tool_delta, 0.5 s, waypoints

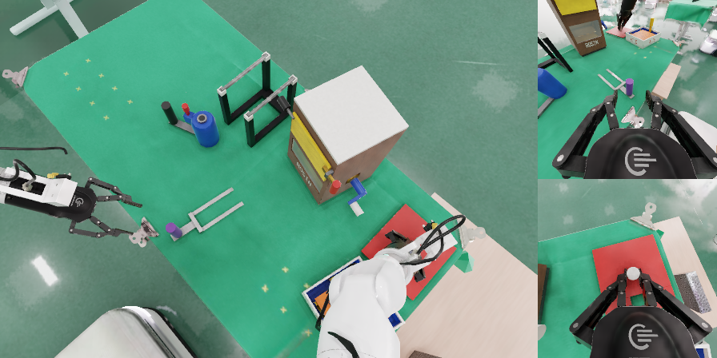R 343 862 138, 50 82 28, 48 0 -87, 24. L -299 774 189, 85 50 -16, -19 1 -98, 60. Camera 895, 0 94 34, 100 0 0

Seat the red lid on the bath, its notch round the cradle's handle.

R537503437513500481476 L500500500500500500501
